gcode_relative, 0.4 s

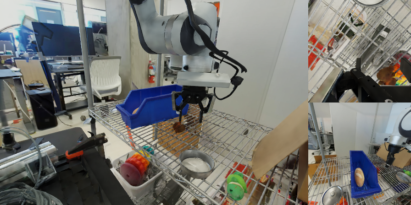R 633 66 89, 1 1 -100, -73 69 -1, 65. Camera 231 -254 333, 56 75 -35, 80 -59 3

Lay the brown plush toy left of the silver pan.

G91 G1 X8.4 Y35.1 Z0.9 A-0.3 B-0.2 C14.4 S64.7
